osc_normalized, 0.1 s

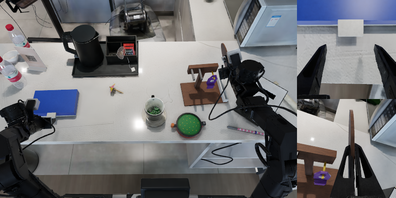R 527 -275 281, 96 1 -28, 11 -94 33, 4. L 357 479 78, 58 3 -81, 5 -100 0, 62. Camera 2 28 918, 48 1 -88, 1 -100 0

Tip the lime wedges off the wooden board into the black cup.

[0.008, -0.032, -0.060, 0.070, 0.043, 0.009, 1.00, 0.000, 0.000, 0.000, 0.000, 0.000, 0.000, -0.22]
